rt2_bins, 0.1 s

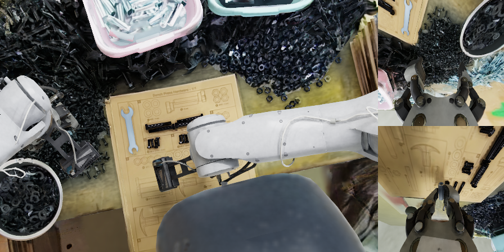R 288 -35 56, 0 -1 -100, 100 7 0, 13. L 396 275 166, 0 0 -100, -50 86 0, 79. Camera 179 34 1242, 16 -3 -99, -21 -98 0

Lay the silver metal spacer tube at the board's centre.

0 127 137 127 129 128 122 255 128 128 128 128 128 128 86
